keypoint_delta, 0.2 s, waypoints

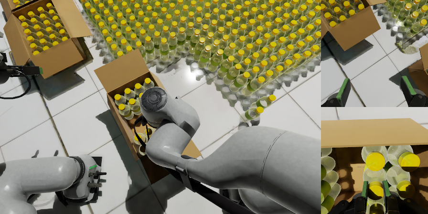R -30 753 142, 1 100 -1, 49 -1 -87, 30. L -488 527 295, 0 88 48, 100 0 0, 91. Camera 929, -4 96 28, 100 4 0

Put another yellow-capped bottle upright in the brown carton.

R501507500512499476484500527
